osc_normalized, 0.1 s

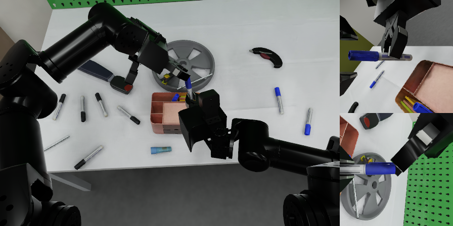R 392 -58 199, 90 28 -35, 29 -96 -2, 14. L 445 -36 261, -28 -80 -53, 82 8 -56, 46. Camera -1 -1 857, 46 2 -89, -3 -100 -4

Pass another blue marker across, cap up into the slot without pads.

[-0.002, 0.000, 0.004, 0.007, 0.003, -0.002, 1.00, 0.004, 0.003, 0.002, 0.000, 0.000, 0.000, 0.15]
